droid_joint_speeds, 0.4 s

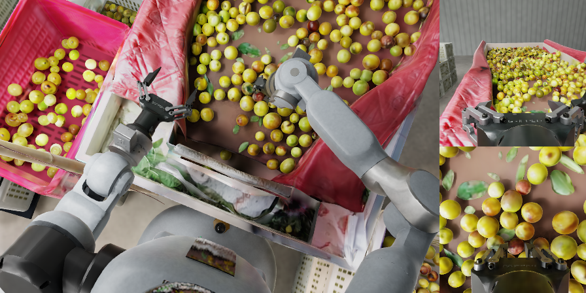R joints -7 73 -57 72 143 -23 60, 515 33 10, 11 22 -97, -14 -96 -23, 30. L joints 109 -73 -35 -129 -16 14 -2, 423 227 200, 96 -13 -25, -13 -99 0, 102. Camera 140 9 1160, 16 7 -98, 37 -93 0

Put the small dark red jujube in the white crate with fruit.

[0.06, -0.08, 0.04, 0.16, 0.09, 0.03, 0.11, 0.80, 0.00, 0.00, 0.00, 0.00, 0.00, 0.00, 0.00, 0.00]
